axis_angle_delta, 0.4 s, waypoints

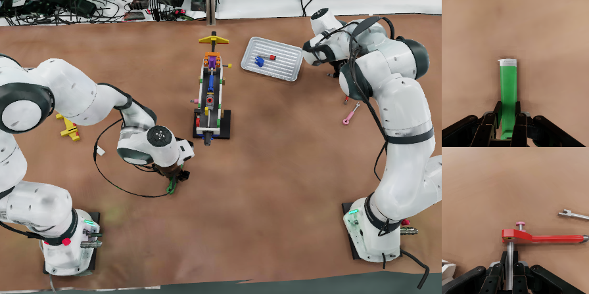R 613 -567 17, -25 -52 -82, -90 43 0, 12. L 178 173 15, 0 0 -100, -32 -95 0, 23. Camera -271 20 1221, 43 -2 -90, -4 -100 0

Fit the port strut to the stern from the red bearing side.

right position: -0.2 0.4 4.4; rotation: 0.46 -0.84 -0.30 0.7; gripper: 0.0
left position: 0.2 0.1 2.1; rotation: -0.36 -0.91 -0.20 0.5; gripper: 3.6
